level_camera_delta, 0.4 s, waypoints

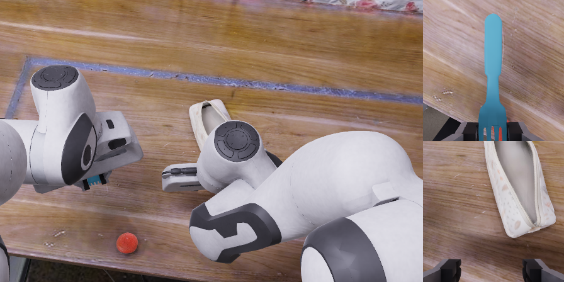R 1 1028 446, -13 98 17, 99 11 11, 55. L -221 979 432, 4 99 -17, 93 2 37, 23. Camera 1112, 0 88 47, 100 0 0

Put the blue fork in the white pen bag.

R591496546513476490502 L629506562482502490498
